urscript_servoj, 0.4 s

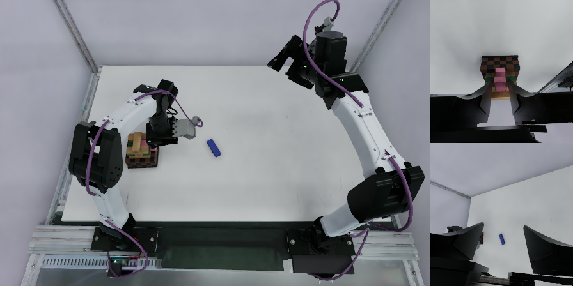R joints 12 88 91 -29 -6 34, 444 -175 327, 84 29 -46, 0 -85 -53, 92. L joints -19 104 80 -65 0 67, 318 236 96, 0 0 -100, -100 -7 0, 39. Camera -157 15 945, 49 1 -87, 2 -100 -1
servoj([0.2162, 1.5445, 1.5901, -0.5054, -0.0967, 0.5868]) # right
rq_move(0) # right
servoj([-0.3259, 1.8163, 1.3987, -1.1321, -0.0028, 1.1727]) # left
rq_move(148) # left

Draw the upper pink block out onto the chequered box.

servoj([-0.3259, 1.8163, 1.3987, -1.1321, -0.0053, 1.1727]) # left
rq_move(170) # left
